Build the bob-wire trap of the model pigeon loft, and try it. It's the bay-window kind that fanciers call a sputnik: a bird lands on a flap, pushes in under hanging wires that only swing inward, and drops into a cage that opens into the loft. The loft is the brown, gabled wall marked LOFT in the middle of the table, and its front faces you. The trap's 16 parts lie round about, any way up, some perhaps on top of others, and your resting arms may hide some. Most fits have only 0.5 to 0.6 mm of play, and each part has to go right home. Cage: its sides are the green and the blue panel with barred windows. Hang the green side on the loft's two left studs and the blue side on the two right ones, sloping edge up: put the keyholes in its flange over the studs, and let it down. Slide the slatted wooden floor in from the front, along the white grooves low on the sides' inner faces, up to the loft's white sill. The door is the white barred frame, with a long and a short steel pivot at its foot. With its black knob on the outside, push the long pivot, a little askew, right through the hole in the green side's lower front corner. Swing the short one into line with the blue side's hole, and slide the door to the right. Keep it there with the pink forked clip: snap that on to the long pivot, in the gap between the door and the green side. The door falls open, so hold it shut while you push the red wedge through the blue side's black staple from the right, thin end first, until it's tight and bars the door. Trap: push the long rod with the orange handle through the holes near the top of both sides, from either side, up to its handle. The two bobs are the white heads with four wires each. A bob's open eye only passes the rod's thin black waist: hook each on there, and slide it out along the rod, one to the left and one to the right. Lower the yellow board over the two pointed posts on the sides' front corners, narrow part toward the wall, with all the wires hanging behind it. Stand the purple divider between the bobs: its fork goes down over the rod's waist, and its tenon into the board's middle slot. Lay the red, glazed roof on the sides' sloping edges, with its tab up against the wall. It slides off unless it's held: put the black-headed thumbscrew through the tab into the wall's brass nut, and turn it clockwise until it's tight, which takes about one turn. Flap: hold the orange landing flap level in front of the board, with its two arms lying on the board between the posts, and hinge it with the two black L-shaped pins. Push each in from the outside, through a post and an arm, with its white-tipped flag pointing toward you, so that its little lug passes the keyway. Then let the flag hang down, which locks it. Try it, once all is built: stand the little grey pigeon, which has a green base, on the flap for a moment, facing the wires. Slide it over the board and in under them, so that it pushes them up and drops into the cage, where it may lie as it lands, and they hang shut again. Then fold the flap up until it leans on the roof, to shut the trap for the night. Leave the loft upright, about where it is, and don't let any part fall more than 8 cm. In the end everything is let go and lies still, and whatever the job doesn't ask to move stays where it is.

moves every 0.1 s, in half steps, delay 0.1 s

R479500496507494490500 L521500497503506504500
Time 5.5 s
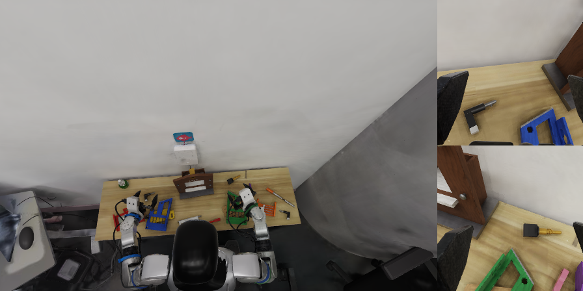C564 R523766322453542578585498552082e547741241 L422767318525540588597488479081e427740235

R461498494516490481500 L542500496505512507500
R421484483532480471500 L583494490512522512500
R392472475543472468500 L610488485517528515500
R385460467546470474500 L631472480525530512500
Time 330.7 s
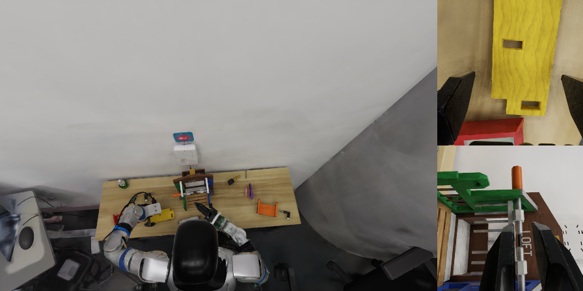C564 R478755305419499559501400500014e540744241 L425795297524597507525501403070e413723258

L505516498
L506518496
L505518498
L504512497
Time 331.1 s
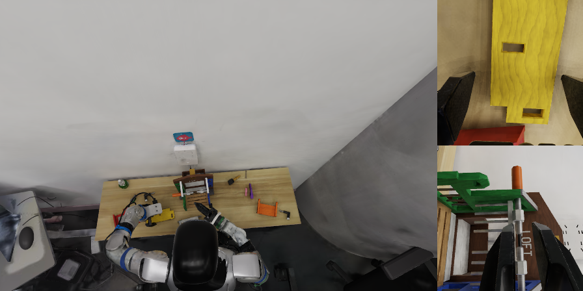C564 R478755305419499559501400500014e540744241 L426798297524597507525501403070e414724258

L504506497
L503504495498502499460
L504502496498502499460
L504502496498502499460
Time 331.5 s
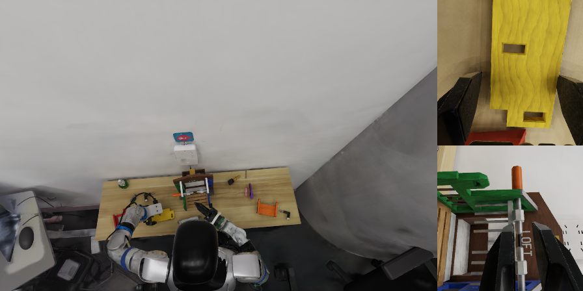C564 R478755305419499559501400500014e540744241 L426798297524597507525501403054e414725259

L504502496498502499460
L504502496498502499460
L502502496498502499460
L502502496
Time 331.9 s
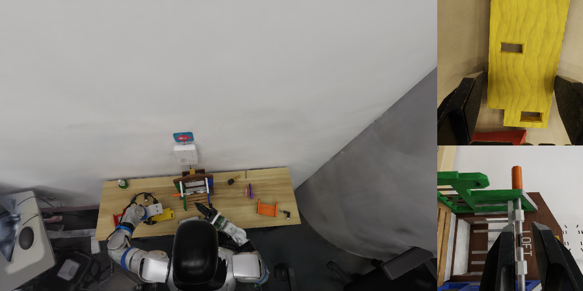C564 R478755305419499559501400500014e540744241 L426798297524597507524501403054e414725259

hold
hold
hold
L501480498
L502458496
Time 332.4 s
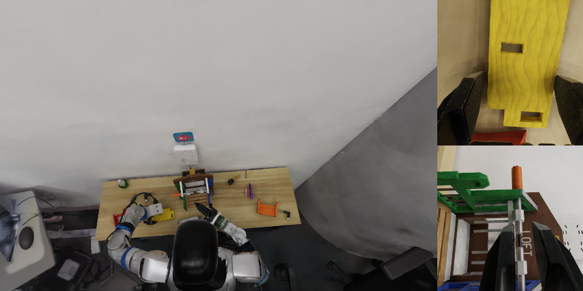C564 R478755305419499559501400500014e540744241 L425797296524597506523500403054e413722258

L509430496502510496490
L522412500505520489490
R503490495491502509531 L543386503512538486490
R504478488479504519531 L556366508516550486490
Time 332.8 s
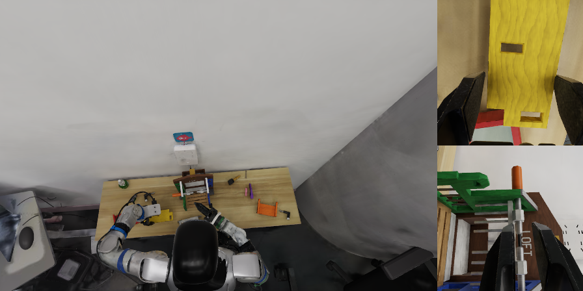C564 R478754305420499560503400503034e540744239 L428782295527596504508502400054e409713255

R505468485460506536518 L579360512524556483490
R506460483446508547500 L582358519530554484490
R506462483435508555500 L596364523540546478490
R505468485429506557500 L606370524546540471490
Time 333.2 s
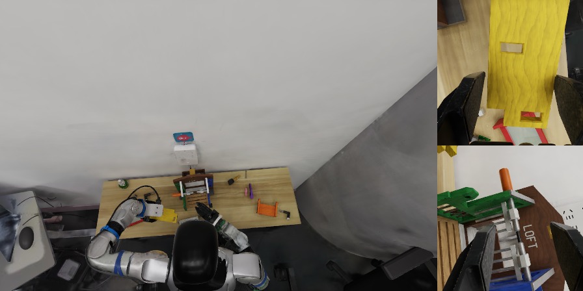C564 R480750302424500565529411534044e538743233 L441759297538592510479519404054e407701253

R504474487427504557500 L618378532554522455490
R502478487425502557500 L623384536555510443490
R500476487427498557500 L609396545551488429490
R499474488429496558500 L598404551545476422490
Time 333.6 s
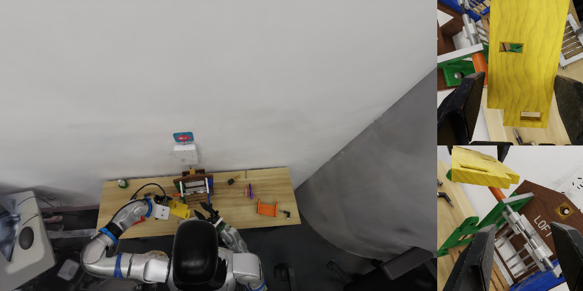C564 R481748300425504566552442562044e535742228 L458744301562573530484549414054e407696252

R499468488431496562500 L568426552534466427490
R496464489430496564500 L548438551526464435490
R499458493431498566500 L524456541517470453490
R500454496431498566500 L513470531511476465490e498542495
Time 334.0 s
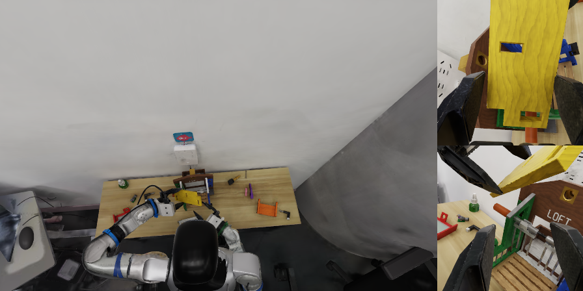C564 R482742299424502565565501576044e530742225 L467735309575537555525560424054e407701251

R503452499438498558500 L505480518505486480490e498528495
R500468496462496537500e486504506 L500482513504492491490e500514496
R500470496464498531500 L500480509507498499490
R501474498469500527500 L502486505505498498490
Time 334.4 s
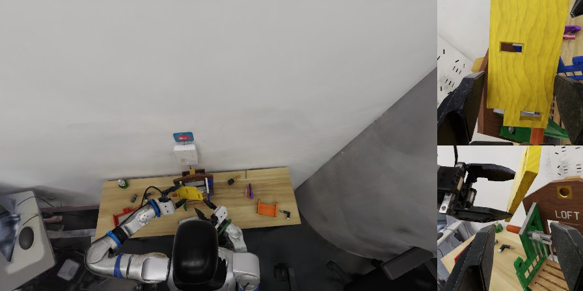C564 R483736299425501566562536570044e526743226 L467734311574533559532559426054e407705251

R498476499479500521500e489506513 L503488504e500498500
R500482496481498515500 L502488505
R497488496488498510500 L501490503
R496490496492498507500 L501492503
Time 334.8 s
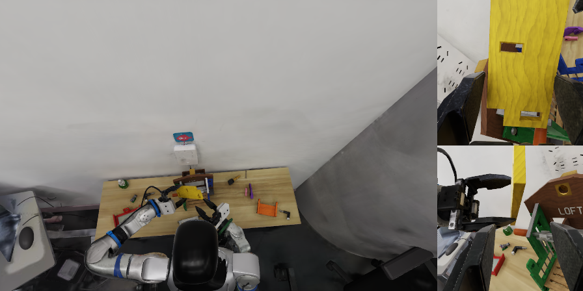C564 R484734300426502567560548565044e525744227 L467733311574532559533560427054e407705251

R494496495 L501496503
R495494497 L499498502
R495492497
R495492497
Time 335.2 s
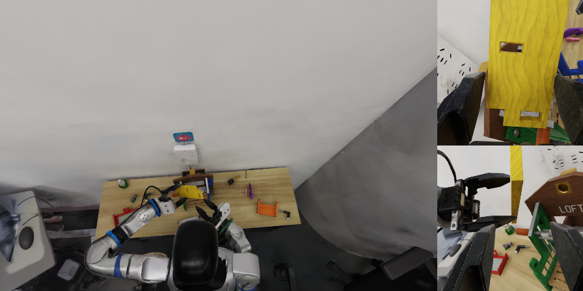C564 R483734299426503567559549564044e525744228 L468732311574531560533560427054e407704251

R495494497
R496498498
hold
hold
R487498509502498501475
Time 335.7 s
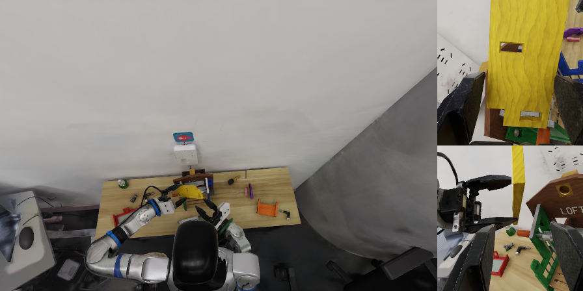C564 R483733299425502567559549564044e524744229 L467732312574531560533560428054e407704251

R487498509502498501475e503504513 Le500500500
R479500516500500500486
R475502519
R478500513e501506521 Le500502500
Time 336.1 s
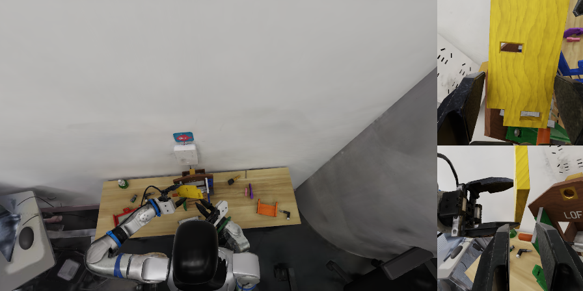C564 R479732302425500566558549565020e524745232 L467732312574531560533560428054e407704251

R481506515498500499500
R486504511
R482498513
R485502513
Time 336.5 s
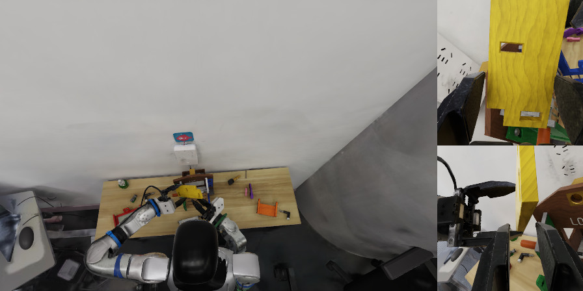C564 R477732304425501566558549565020e524746235 L467732312574531560533560428054e407704251

R488502510e506502514 Le500500500
R490504511
R492502507
R489498508
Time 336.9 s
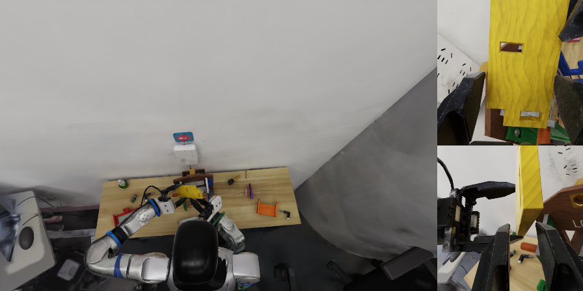C564 R475733306425501566558549565020e523746237 L467732312574531560533560428054e407704251

R488500510
R488500512
R489502513
R496502509
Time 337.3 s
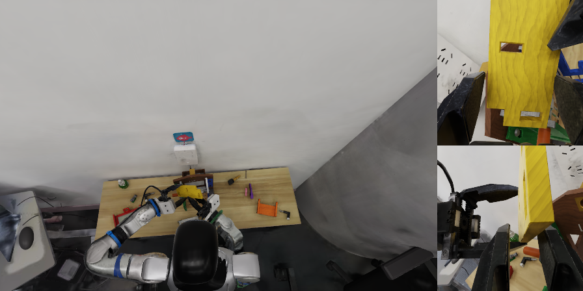C564 R473732307424500565557550565020e523747239 L467732312574531560533560428054e407704251

R497502505
R501502503503500499481
R501502503503500499481
R498498499503498499492
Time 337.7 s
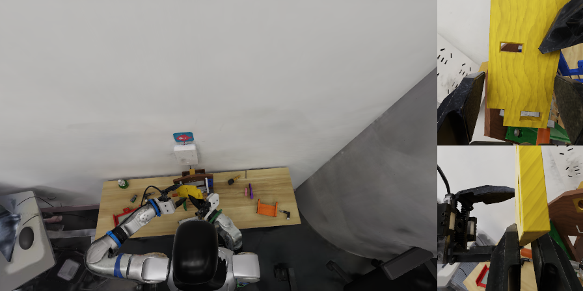C564 R473733308425501566558550565008e522747239 L467732311574531560533560427054e407704251

R498498499503498499493
R498498499503500499493
hold
hold
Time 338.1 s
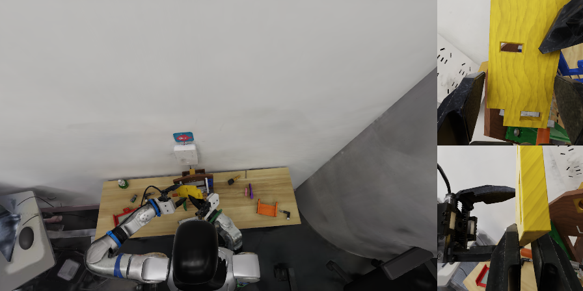C564 R473733308425501566558549565008e522747239 L467732312574531560533560427054e407704251

hold
hold
L501500498500500500514
L501500498500500500511
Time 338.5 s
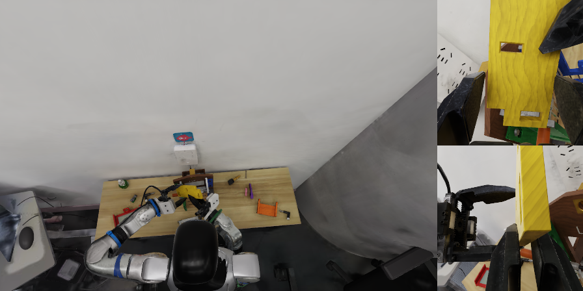C564 R472733308425500566558548566008e522747239 L467732312574531560533561428058e407704251

L501500498500500500509
R504502504
R504502504
R504502504
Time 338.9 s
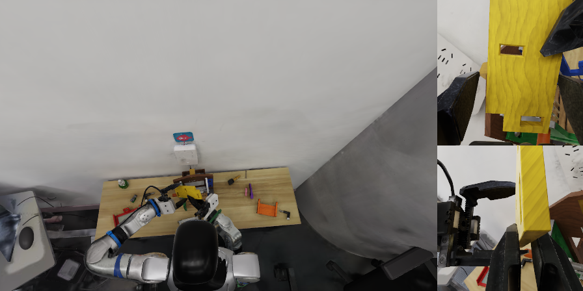C564 R472732307424500565557548566008e522747239 L467732311574531560533560428063e407704251

R504502502 L492498494
L484494488
L482488487
L488484492
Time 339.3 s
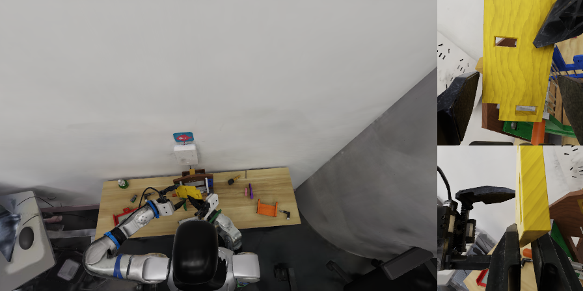C564 R472733307424500565557548566008e522747239 L465732309574533559532560427063e407700250

L491486496
L488488496
L487488496
L486488493
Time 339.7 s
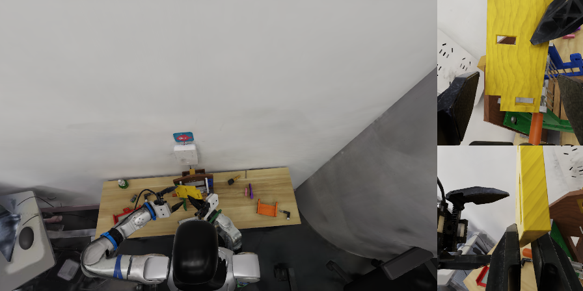C564 R472733307424500566557549566008e522747239 L463731308574532559532560427063e407696249

L488488496
L493492501
L496496503
L496500503
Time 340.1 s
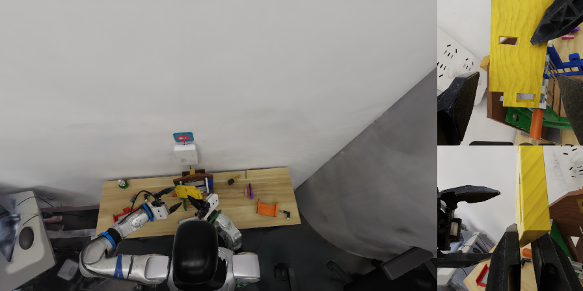C564 R472733307425500566557549566008e522747239 L462730307574531559532561428063e408692250

L496500503
L496500503
L496502503
hold
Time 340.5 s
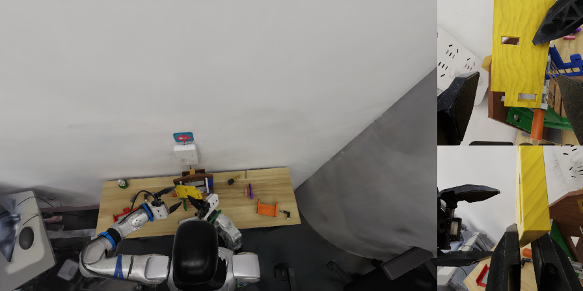C564 R472733307425500566557549566008e522747239 L462730307574531560533561428063e408692250

hold
hold
hold
R521510493496500503493 L500506482496506489500
R541518485494500504493 L500512464492512480500
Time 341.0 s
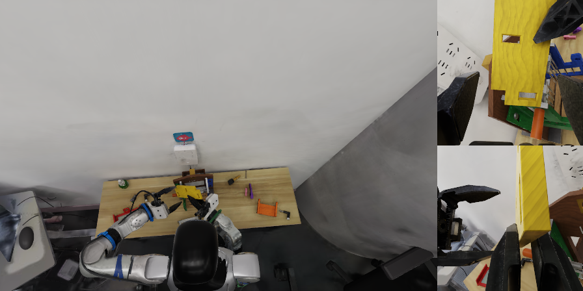C564 R474734306425501566557550565008e525746237 L462731306576529559535558426063e407695248

R553546461477486511493 L496530436492514467500
R551564443462472519493 L493548416495512460500
R534574450443470534493 L496566418496506471500
R515572465432476547493 L503574432496504489500
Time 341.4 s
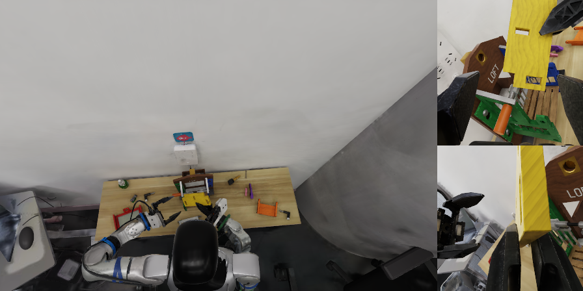C564 R481743299417505556545567560008e528745232 L460738295582515556544547423063e406703245

R500564487428490556493 L507566454495506506500
R493558501427500557493 L508556470492506512500
R488550510431508553493 L504536482495506511500
R493534505455506531493e486502506 L504520487495504506500e500506496
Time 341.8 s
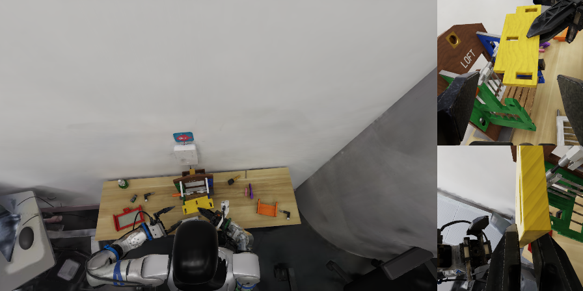C564 R480753298416500554516595525008e526745232 L461747290582519554541546421063e407710242

R497518501479502514493e508500502 L504508491e500502496
R499504497495498502493e521500499 L505504494e501502498
R489516504477504515493 L506498496
R491514504479504516493e495500502 L504498496e500500500
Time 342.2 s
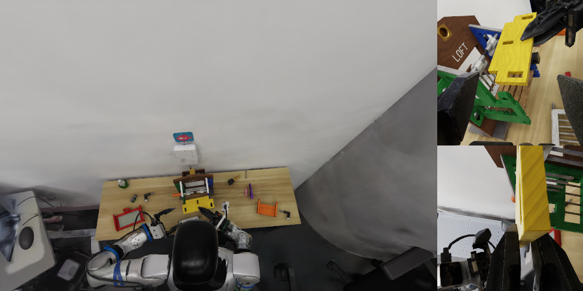C564 R480756299418500557508599512008e525746233 L461748290582521553540546420063e407710241

R491518504476506517493 L504500496
R495510502487502509493e504500502 L502500496e500500500
R492512503483504512493
R494510499489502508493
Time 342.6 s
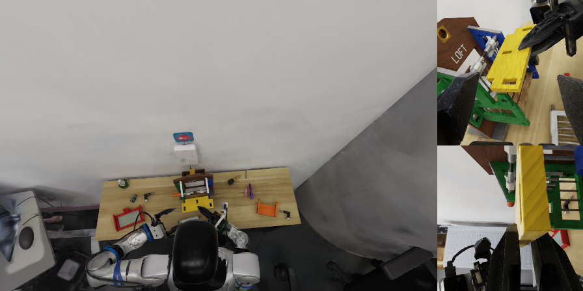C564 R479759300420501560503600502008e524746233 L461748289582521553540545420063e407710241

R494506499493500505493
R495502497
R496500496
R496500496
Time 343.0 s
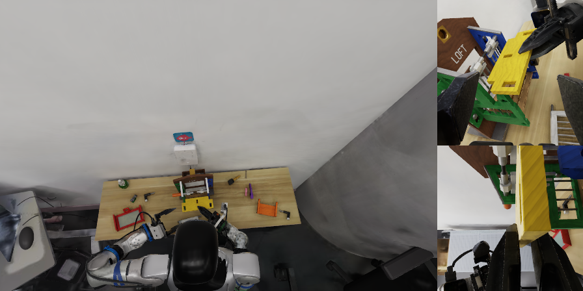C564 R479759300420502560502600500008e524746233 L461748289582521553539545420063e407710241

R496498496
R495500497
R496500498
hold
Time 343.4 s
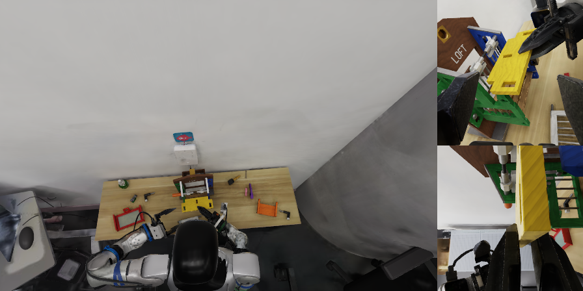C564 R479759299420501560501600499008e524746233 L461748289582521553539545420063e407710241

hold
hold
R497500505
R497502510501498503493
R496504512
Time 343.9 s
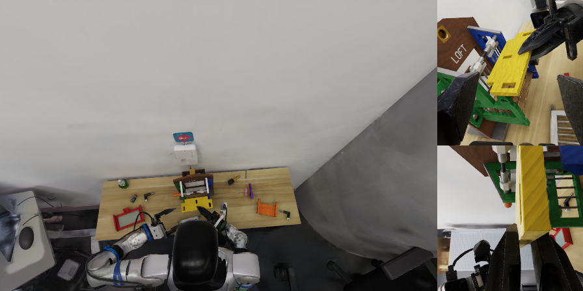C564 R478759300419501559500600500008e524746234 L461748289582521553539545420063e407710241

R498506513
R501508512
R503508513
R505508513
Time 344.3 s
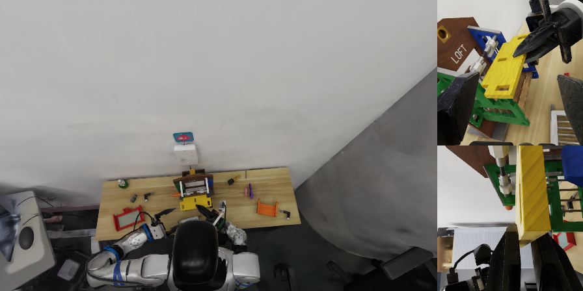C564 R477759302419499558498600499008e524746236 L461748289582521553539545420063e407710241

R505510513
R505508512
R506508510501504494493
R506506510501504494493
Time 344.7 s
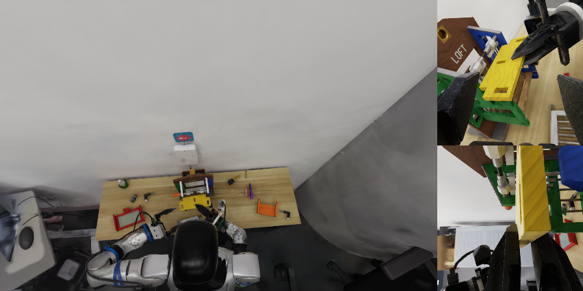C564 R477760302418498557497600499008e524747238 L461748289582521553539545420063e407710241

R506506510501504494493
R506506510503504495493
R506506510503504495493
R507504508502504496493
